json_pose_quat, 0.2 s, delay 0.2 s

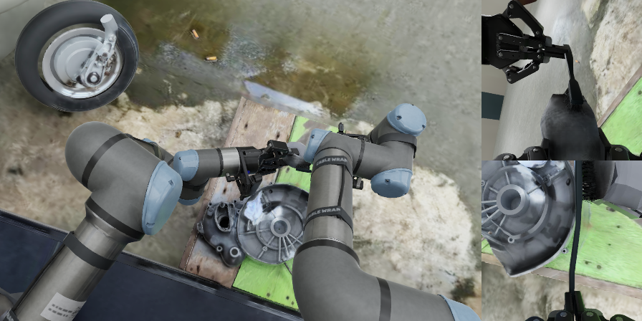R 709 -243 330, -28 9 -95, 89 39 -23, 6. L 691 -92 337, 58 -73 -35, -45 7 -89, 44. Camera 373 -106 1445, 21 12 -97, 48 -88 0
{"right": {"position": [0.709, -0.243, 0.330], "rotation": [0.145, -0.553, -0.820, 0.041], "gripper": 0.006}, "left": {"position": [0.691, -0.092, 0.337], "rotation": [0.101, -0.391, 0.723, -0.561], "gripper": 0.044}}

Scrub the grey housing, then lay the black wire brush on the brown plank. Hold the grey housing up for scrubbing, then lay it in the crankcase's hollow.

{"right": {"position": [0.623, -0.178, 0.372], "rotation": [0.090, -0.801, -0.582, 0.108], "gripper": 0.000}, "left": {"gripper": 0.004}}
